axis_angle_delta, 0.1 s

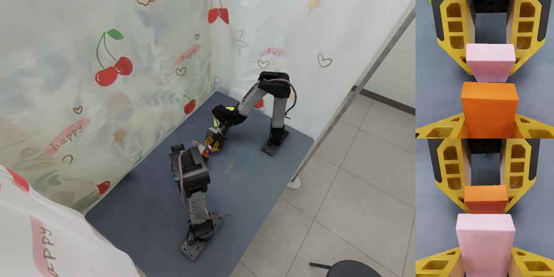R 234 -29 39, 0 87 -49, 100 -1 -1, 30. L 235 28 36, 2 -87 -49, -100 -1 -1, 29. Camera -150 456 919, 39 -47 -79, -77 -64 0

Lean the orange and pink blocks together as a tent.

right position: -0.1 0.0 0.0; rotation: 0.37 -0.51 -0.77 0.3; gripper: 2.3
left position: 0.0 0.0 0.0; gripper: 2.2
